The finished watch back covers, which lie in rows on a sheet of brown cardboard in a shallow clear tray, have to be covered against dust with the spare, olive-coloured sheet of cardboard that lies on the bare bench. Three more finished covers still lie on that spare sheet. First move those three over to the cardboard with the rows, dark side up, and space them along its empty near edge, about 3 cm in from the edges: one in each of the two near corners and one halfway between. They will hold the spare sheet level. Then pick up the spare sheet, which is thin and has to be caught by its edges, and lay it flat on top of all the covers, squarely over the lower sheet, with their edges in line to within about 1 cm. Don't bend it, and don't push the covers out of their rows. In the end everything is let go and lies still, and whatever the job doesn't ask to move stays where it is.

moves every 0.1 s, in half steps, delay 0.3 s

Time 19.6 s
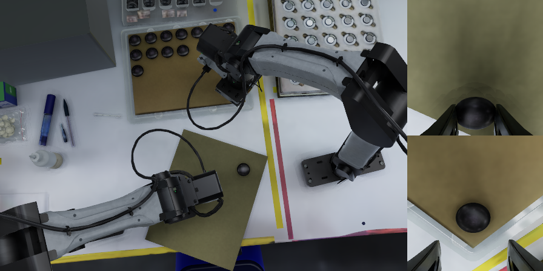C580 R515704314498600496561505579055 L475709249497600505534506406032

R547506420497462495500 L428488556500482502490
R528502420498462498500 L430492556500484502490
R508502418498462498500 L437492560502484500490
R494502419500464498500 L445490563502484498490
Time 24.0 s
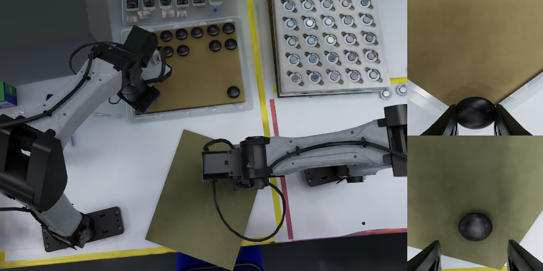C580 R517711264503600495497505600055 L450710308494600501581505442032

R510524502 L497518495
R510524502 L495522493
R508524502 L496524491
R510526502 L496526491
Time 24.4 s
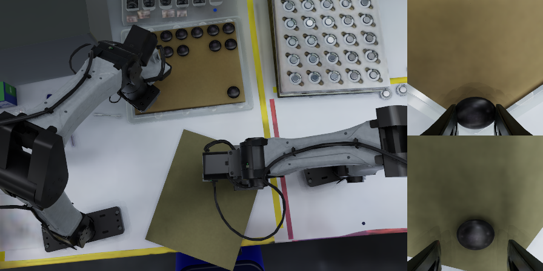C580 R517714264503600495497505600055 L450711309495600502581505442032

R510522502 L496522491
R510516502 L495518493
R510510502 L495514493
R512510503 L496512491
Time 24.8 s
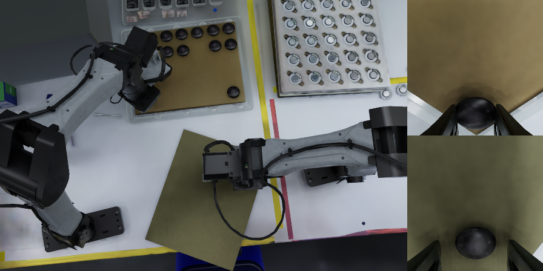C580 R517717264503600495497505600055 L450713309495600502581505442032

R514510503 L496512491
R512508503 L496512491
R508504502 L498510491
R508504502 L499506496
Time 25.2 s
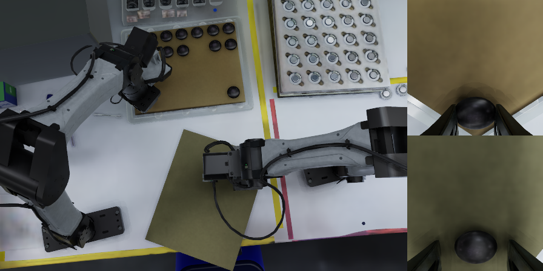C580 R517717264503600495497505600055 L450713309495600502581505442032

R508504502500500498469 L500502498500502500523
R508504502500500498469 L500500500500502500523
R508504500498500498484 L500500500500500500516
R506504499498500498493
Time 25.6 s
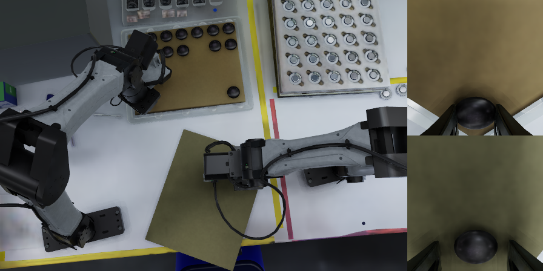C580 R517717264502600496497505600041 L450714308494600501581505441039

R506504499498500498493
R507504497499500496493
R507504497
R507504497
R506504499
R506504499
R506504499
R507504497
R507504497
R507504497
R507504497
R507504497
R506504499
R506504499
R506504499
R507480497 L500476500
R507458497 L500452500
R510432502 L502430490500498500505
R506408508 L509408486503494497505
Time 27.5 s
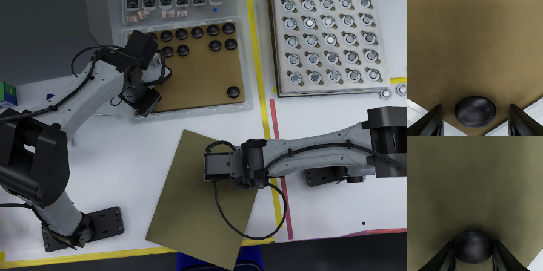C580 R517717264502600496497504600032 L450714308494600501581505441054

R512418529499508504490 L515420460505486495500
R530440550500516502490 L520436437506480493500
R549466564498520498490 L524460419506476493500
R555482568498520498490 L525480407502472492500
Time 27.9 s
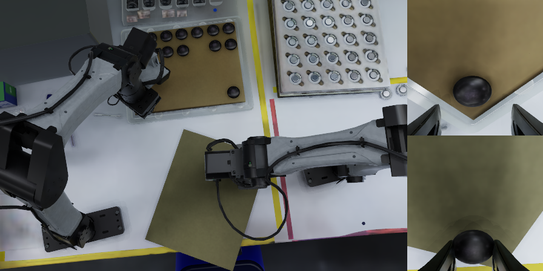C580 R518709266503600496497504600032 L449708305493600498582505443059

R542488569498522498490 L526486413502470490500
R523488573498526500490 L530484421505468489500
R487488569500526502490 L533482425507468487500
R463488565500526502490 L535484426507466487500
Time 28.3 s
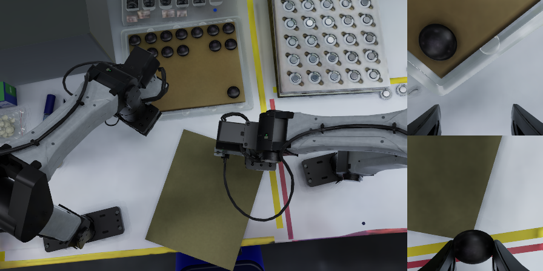C580 R527706278504600495513504599032 L450705290493600496587505452059

R432486556499522504490 L534486423507466487500
R414482553501522506490 L534486423505464487500
R407482547502522509490 L534488423505464487500
R407484541502524509490 L532488423505464487500
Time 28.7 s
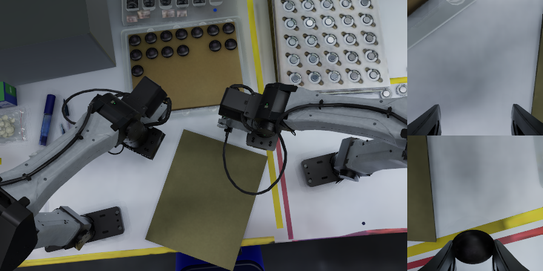C580 R524707289506600493528505596032 L454705274495600497593503465059

R408484537503524507490 L530490423503464486500
R408484537503526507490 L530490421503464486500
R408484535501528504490 L530490423503462486500
R413486532500528502490 L530490421503462488500
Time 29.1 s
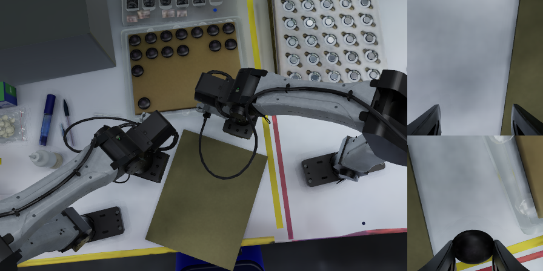C580 R512707295504600494536504593032 L457705261498600497597502475059

R417488533500528502490 L528490422501460488500
R423488534498528502490 L528492420501460488500
R430490540498528500490 L524498421501458488500
R435492545498528500490 L523502425500458490500
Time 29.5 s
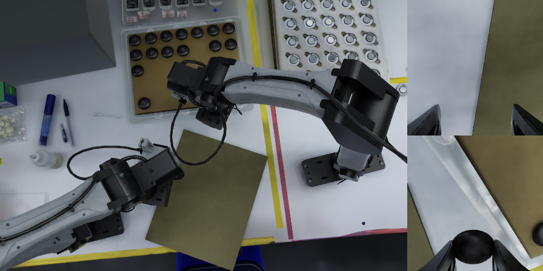C580 R496708302501600495548504588032 L461705245501600498599498489059

R460494534498522500490 L518500455502464490500
R475494529498518500490 L518502465504466491500
R482492525498516498490 L519504469504470491500
R475492527498514500490 L518508465504474491500
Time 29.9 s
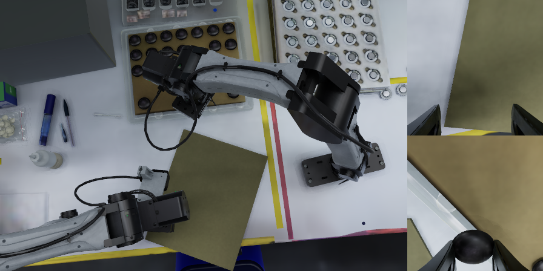C580 R486709307500600495556504583032 L463707232503600496600497499059

R476492525498512500490 L516506473504478491500
R488492516498510500490 L515508481504480493500
R494490507498506500490 L511506486504482493500
R495488503 L511508488503486495500
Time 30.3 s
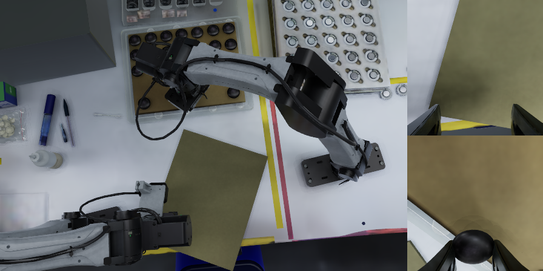C580 R484709311500600495561504579032 L465709226506600497599495511059

R495488503 L508506490503488495500
R493488503 L510506490503490495500
R493488503 L509506488503490495500
R493490503 L508504490503492495500
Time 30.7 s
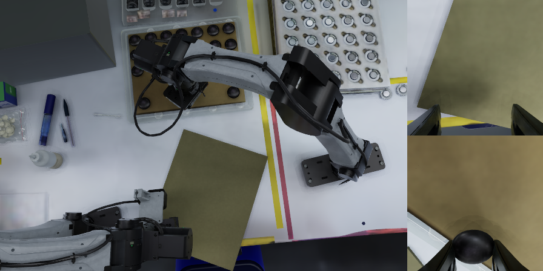C580 R484709312501600494562504579032 L466711223507600498598494517059

R498496502 L508502494505492497500
L506500499505494497500
L505498503505496497500
L505494503503498495500
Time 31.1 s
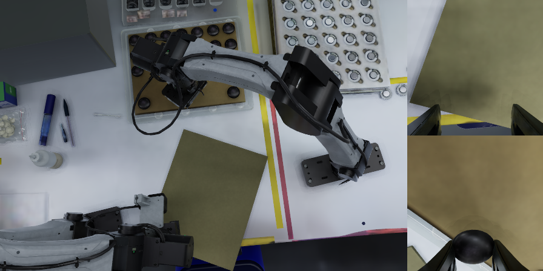C580 R483708312500600495562504578032 L466712221508600498598493520059

L503494503
L503494503
L503494503
L504494501
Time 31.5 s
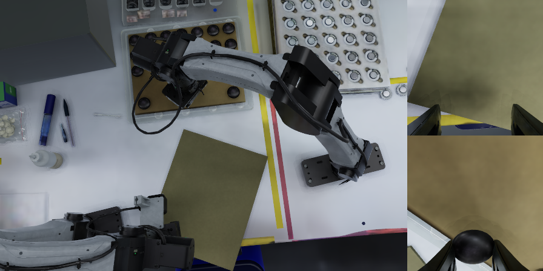C580 R484708312501600494563504578032 L467712221507600498598493521059

L502496500
hold
hold
hold
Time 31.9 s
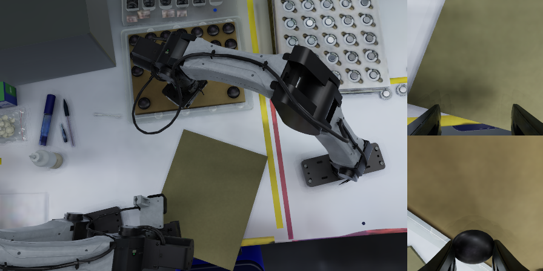C580 R484708312501600494563504578032 L467712221509600500597491521059

hold
R500508502
R500518502
R500524502
R502530500
R506536499
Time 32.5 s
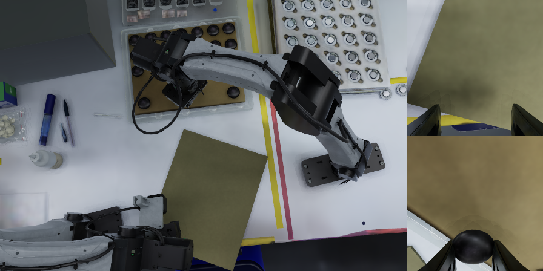C580 R483708312500600494563504578032 L467712221509600500597491521059

R506536499
R504528499
R504520501
R504514499
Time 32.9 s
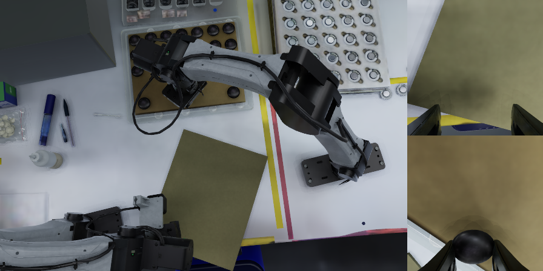C580 R483711312500600494563504578032 L467712221509600500597491521059

R504514499
R507514497498500498524
R507514497498500498524
R507512497500500498516
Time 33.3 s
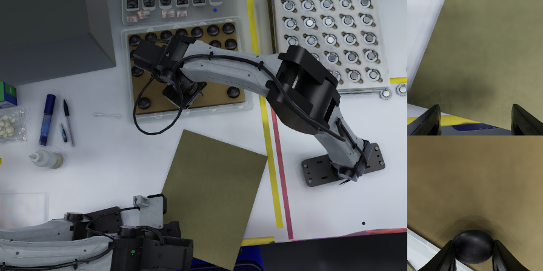C580 R483712313500600495563504578032 L467712221509600500597491521059

R504508499
hold
hold
R500476502
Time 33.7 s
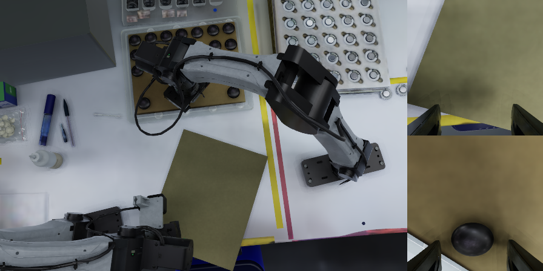C580 R484714312501600494563504577055 L467712221509600500597491521059

R500452500
R503428495500500500506
R506406491500500502506
R526418467499502504500
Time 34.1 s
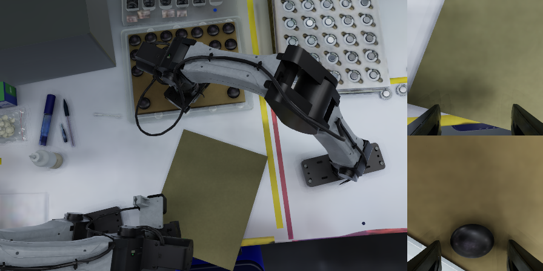C580 R484713312501600494563504577055 L467712221509600500597491521059

R545430447497506505500
R556448433496508507500
R550462425496508509500
R539476425497508512500
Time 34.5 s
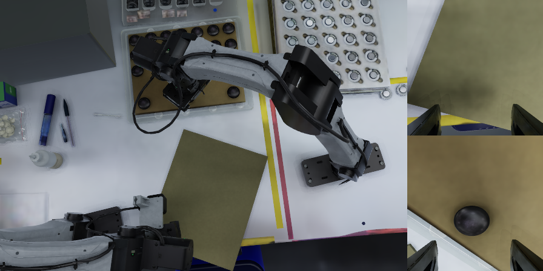C580 R487706310502600493564504577060 L467712221509600500597491521059

R535480428497508514500
R532480431498510516500
R529480433498510516500
R529480433498510516500
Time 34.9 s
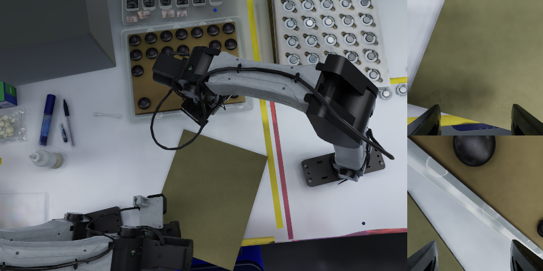C580 R498705298502599490567506574060 L467712221509600500597491521059

R531482433498510516500
R534484432496510516500
R536486432496512516500
R534492432496512516500
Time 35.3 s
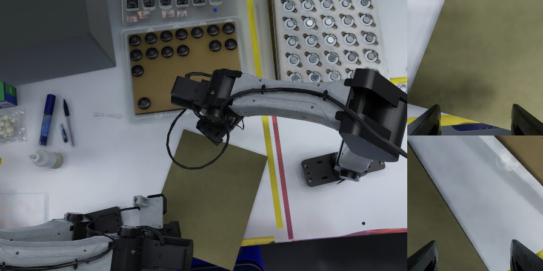C580 R507705286498599488569510572060 L467712221509600500597491521059

R533498434497512514500
R516496454497510512500
R510500463497510512500
R509504469497510512500
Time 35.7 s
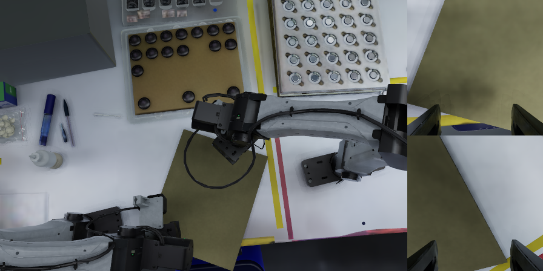C580 R515706275495599487571513569060 L467712221509600500597491521059

R514506464497506512500
R509500469497506512500
R501498476497506512500
R498498481499504512500
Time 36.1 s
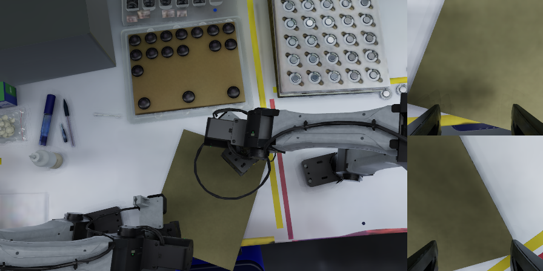C580 R519709271494599486573514567060 L467712221509600500597491521059

R498498481500504510500
R500496482500502510500
R498496483498502510500
R500496484498502508500
